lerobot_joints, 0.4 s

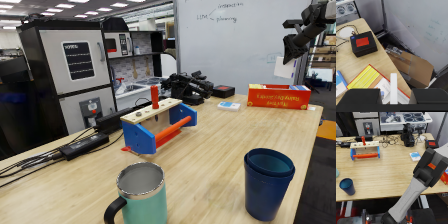R joints -55 136 130 -36 -17 -15, 382 -474 217, 65 -41 -64, -54 -84 -1, 9. Camera 238 587 342, 61 -71 -36, -77 -64 -5
{"j1.pos": -54.8, "j2.pos": 135.7, "j3.pos": 129.6, "j4.pos": -36.3, "j5.pos": -17.1, "j6.pos": -14.6, "grip.pos": 12}

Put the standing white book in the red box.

{"j1.pos": -54.4, "j2.pos": 137.1, "j3.pos": 129.3, "j4.pos": -36.2, "j5.pos": -15.7, "j6.pos": -14.4, "grip.pos": 0}
